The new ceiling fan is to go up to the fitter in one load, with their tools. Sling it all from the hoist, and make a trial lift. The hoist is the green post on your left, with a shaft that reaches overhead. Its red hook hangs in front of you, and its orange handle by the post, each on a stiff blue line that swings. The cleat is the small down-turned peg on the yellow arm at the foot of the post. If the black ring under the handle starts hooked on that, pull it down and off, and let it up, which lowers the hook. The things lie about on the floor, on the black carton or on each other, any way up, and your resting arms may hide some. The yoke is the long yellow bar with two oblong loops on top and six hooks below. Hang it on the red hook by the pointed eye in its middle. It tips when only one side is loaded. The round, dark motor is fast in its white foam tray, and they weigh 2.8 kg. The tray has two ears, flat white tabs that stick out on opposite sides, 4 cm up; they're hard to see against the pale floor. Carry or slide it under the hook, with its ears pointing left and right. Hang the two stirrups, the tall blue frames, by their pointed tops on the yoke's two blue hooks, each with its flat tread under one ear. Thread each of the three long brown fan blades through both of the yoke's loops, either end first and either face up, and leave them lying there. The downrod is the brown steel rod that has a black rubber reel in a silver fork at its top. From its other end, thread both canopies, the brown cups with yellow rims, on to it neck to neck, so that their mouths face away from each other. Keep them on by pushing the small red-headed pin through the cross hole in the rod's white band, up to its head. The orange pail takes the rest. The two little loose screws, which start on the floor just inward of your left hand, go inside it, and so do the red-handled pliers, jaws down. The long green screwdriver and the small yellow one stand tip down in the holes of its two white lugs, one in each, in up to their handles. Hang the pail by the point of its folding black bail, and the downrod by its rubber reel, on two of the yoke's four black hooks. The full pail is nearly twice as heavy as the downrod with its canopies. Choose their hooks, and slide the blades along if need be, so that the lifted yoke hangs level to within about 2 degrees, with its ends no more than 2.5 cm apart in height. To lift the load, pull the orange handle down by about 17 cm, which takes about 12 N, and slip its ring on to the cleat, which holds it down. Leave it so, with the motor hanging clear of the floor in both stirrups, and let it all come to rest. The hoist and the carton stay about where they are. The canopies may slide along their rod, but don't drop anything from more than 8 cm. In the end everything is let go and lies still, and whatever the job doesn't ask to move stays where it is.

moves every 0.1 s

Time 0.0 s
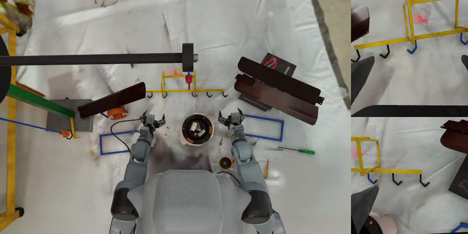C579 R557833331492557582599499511102e587780182 L452839328515558580598500482102e428783180

L504507506502505505494
L509513512504511510495
L511518514504513512491
L511519515504513513494e472502524
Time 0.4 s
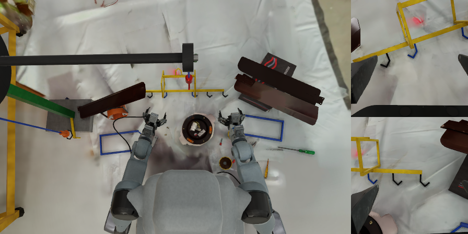C579 R557833331492557582599499511102e587780182 L454842332518555581595512471096e422784184

L512519515504513512490e474502525
L511518515504513512493
L511519514504513513490
L511518514504513513494
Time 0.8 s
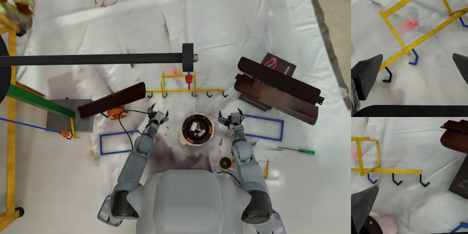C579 R557833331492557582599499511102e587780182 L459850339524553581582534454084e413785196

L511519514504513512491
L510518515504513512494
L509519515504512512491
L510518515504512512493
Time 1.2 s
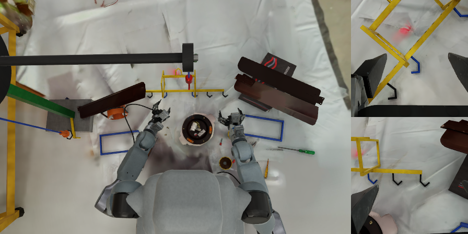C579 R557833331492557582599499511102e587780182 L463855344529552581567549444075e410786205

L510519514504513513490
L509518515504513513493
L509519515504512513491
L509518515504512513494
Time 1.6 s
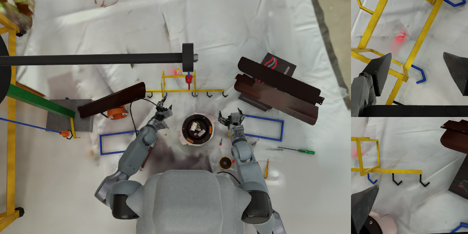C579 R557833331492557582599499511102e587780182 L468863351535552578543565438063e408786217

L509518515504513512491
L509518516504513512493
L507518514503511512490
L507514512503509510493
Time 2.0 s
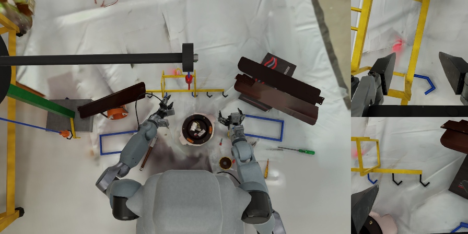C579 R557833331492557582599499511102e587780182 L471868356539553575522574436054e408787227

L508511509503508507500
L504507506501504504500
L502506505501503504494
L504505505502504504495
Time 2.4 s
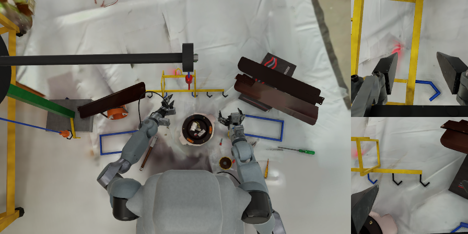C579 R557833331492557582599499511102e587780182 L474872359541554574510577438048e410787232

L504505505501504504500
L504505505501504504500
L505504506502504503500
L504505505502504503500
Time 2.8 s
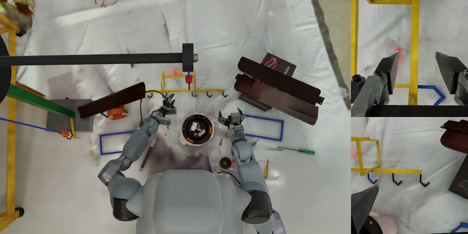C579 R557833331492557582599499511102e587780182 L475874361542554572502579439046e410787235

L502504504501503503500
L501501503
L502500501
L502500500
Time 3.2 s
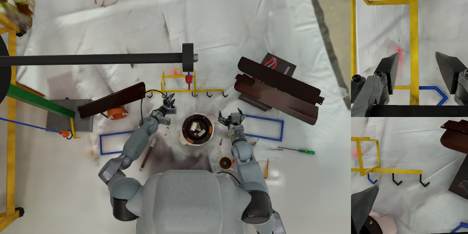C579 R557833331492557582599499511102e587780182 L475874362542555572500580440046e412787237

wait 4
L507507511
L512515521
L507511516
L502512514
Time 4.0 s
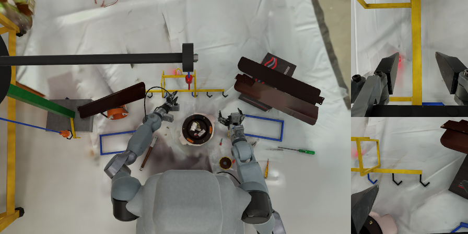C579 R557833331492557582599499511102e587780182 L479878367543555572500580440046e418788243

L504513515
L508511516
L503507510
L500507507
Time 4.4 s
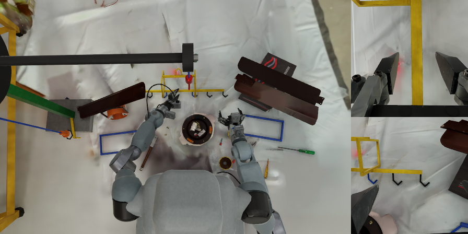C579 R557833331492557582599499511102e587780182 L482881372543555572500580440046e423788248

L502506508
L503506508
L502505507
L501505505
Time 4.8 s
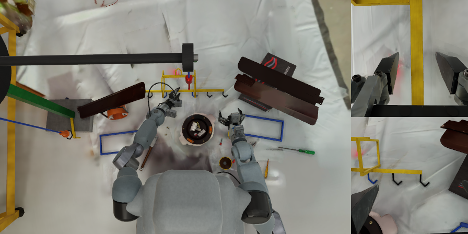C579 R557833331492557582599499511102e587780182 L483884375543555572500580440046e426788252

L502504506
L502505506
L501504505
L500502502500500500460e499497506
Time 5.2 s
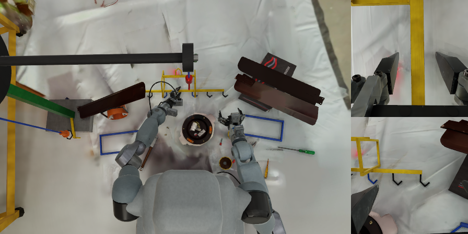C579 R557833331492557582599499511102e587780182 L485885377543555572500580439040e430788255

L499501501500500500460e497497504
L498500500500500501466
L496500500500499500485
L496501500500499500487
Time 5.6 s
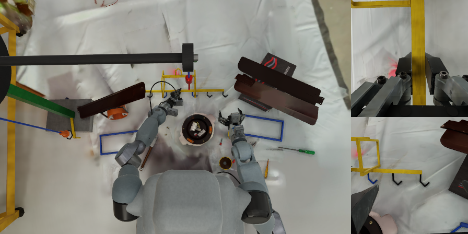C579 R557833331492557582599499511102e587780182 L485885377543555572500580440014e429787256

L496501500500500500487
L497501500500500500487
L496501500
L496501500
L496501500
L496501500
L496501500
L497501500
L497501500
L497501500
L497501500
hold
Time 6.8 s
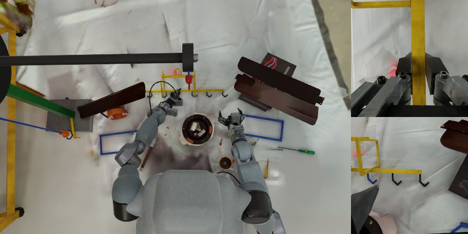C579 R557833331492557582599499511102e587780182 L485885377543554572500580440014e428787255

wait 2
L499486499
L499472499500499500490
L505462496505495497490
L516457493509493494490
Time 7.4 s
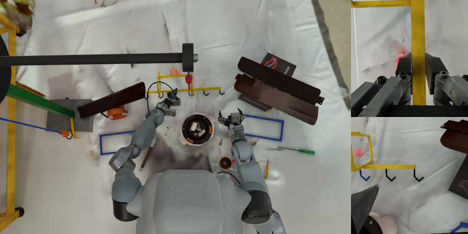C579 R557833331492557582599499511102e587780182 L480878375537554575503581441014e422788248

L519460485510491492490
L513463483511488492490
L511464482512487492490
L512465481512487492490
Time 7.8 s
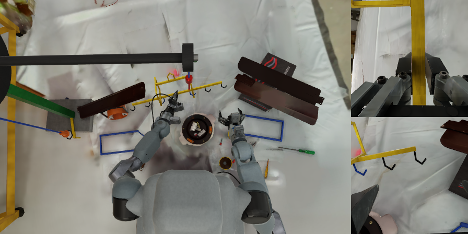C579 R557833331492557582599499511102e587780182 L481868368528542587517586453014e421791235

L513465481512486492490
L511464481512486492490
L511464481512488492490e516505476
L509464482511488493490e514503480
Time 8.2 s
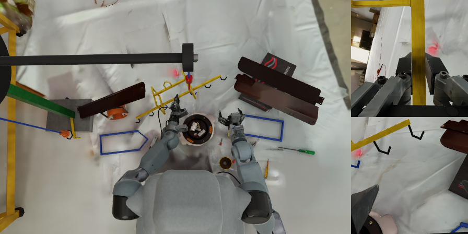C579 R557833331492557582599499511102e587780182 L481856358509524597534590474014e428794221

L511463482511490495490
L515461481511493495490
L513460482510495497490
L511458483509496498490
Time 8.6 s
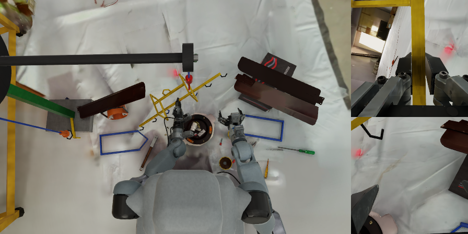C579 R557833331492557582599499511102e587780182 L483845349500512599539591489014e432795213

L513454484509499500490e495498488
L515453484509501501490e490497490
L516451484508504503490
L517449484507506504490
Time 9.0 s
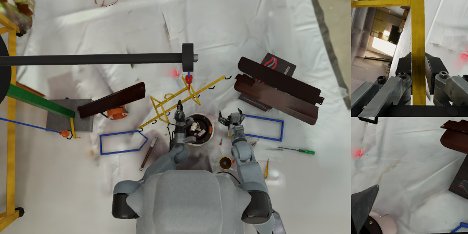C579 R557833331492557582599499511102e587780182 L487830342501504600534594496014e427793209

L518446485507509505490
L519444485506511507490
L520442485505513509490e469486490
L522439485505515509490e469484490
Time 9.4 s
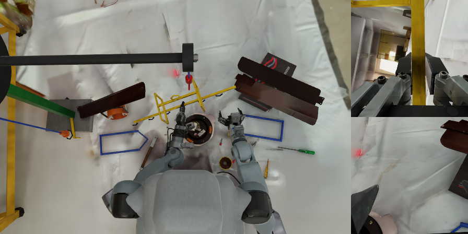C579 R557833331492557582599499511102e587780182 L492815337516500599521598496014e415789207

L519438485504515509490
L518438485505515509490
L521435485505515509490e471482501
L522435485505515509490e477483498
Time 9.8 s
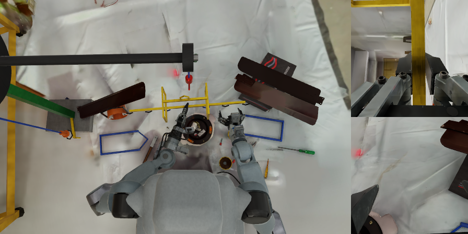C579 R557833331492557582599499511102e587780182 L499794329539503592501600496014e399780208

L512454491504508504490
L505475498503502499490
L503488501
L503489501
L503488501
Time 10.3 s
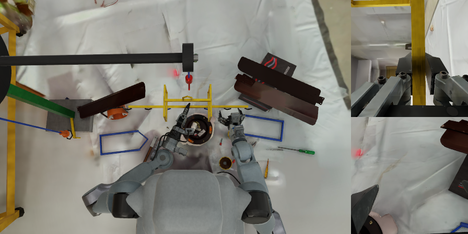C579 R557833331492557582599499511102e587780182 L501788328542503590498600498014e396777208

L503488501
L502490500
L502491501
L502491501
L502491501
L502491501
L502491501
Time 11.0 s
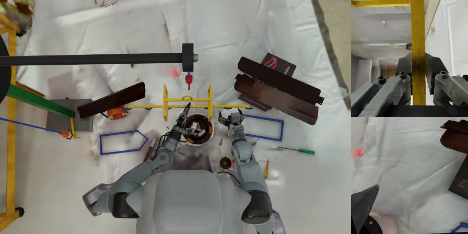C579 R557833331492557582599499511102e587780182 L501786328542502591499600498014e397778208

L501493500
L501496500
hold
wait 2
L503501508501500501490
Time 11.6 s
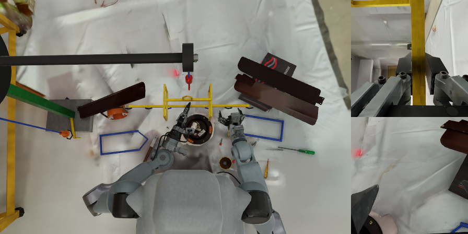C579 R557833331492557582599499511102e587780182 L501785328543501590500600499014e397778208

L505504517
L503506521e518513501
L501506520e519512497
L497506518
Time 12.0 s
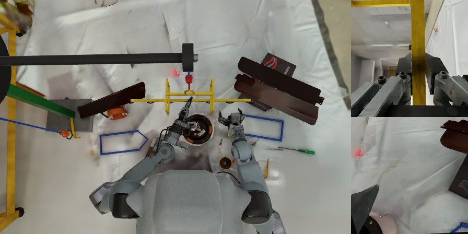C579 R557833331492557582599499511102e587780182 L503786336543500590499600500014e403783210

L497508517
L498508515
L498510513e511507500
L499511510e512507498
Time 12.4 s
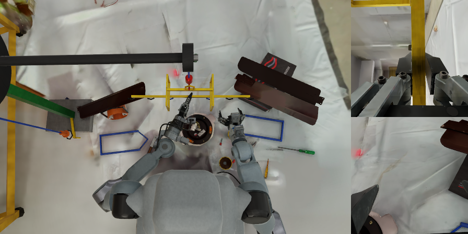C579 R557833331492557582599499511102e587780182 L503788341543500590499600500014e406785212

L497512509
L498510505
L499508503
L500507503
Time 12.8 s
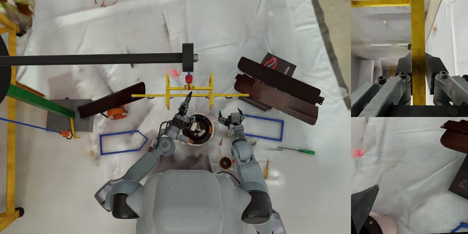C579 R557833331492557582599499511102e587780182 L503791344543500590499600500014e408786212

L500509502
L500508502
L500509501
L500509501
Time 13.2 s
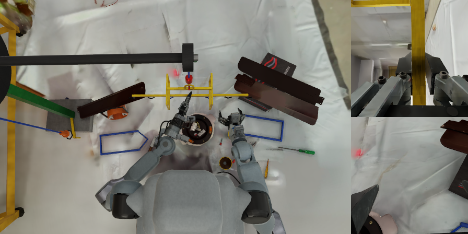C579 R557833331492557582599499511102e587780182 L503794344542500591499600500014e409786212

L500507500
L501504500
hold
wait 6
L500500500501500501537
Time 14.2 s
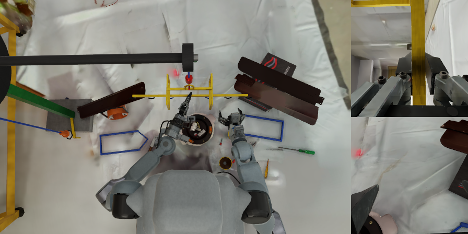C579 R557833331492557582599499511102e587780182 L503795344543500591499600500017e409786212

L500500500501500501537
L499501500500500500530
L499505499498500500511
L499506499
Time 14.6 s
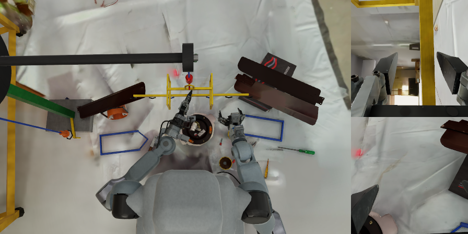C579 R557833331492557582599499511102e587780182 L503794345543499590499600502049e409787212

L499507499
L498508499
L498507499
L498507499
L498507499
L498508499
L499508499
L499506499
L499506499
L499506499
L499506499
L499506499
L499505499
L499503499
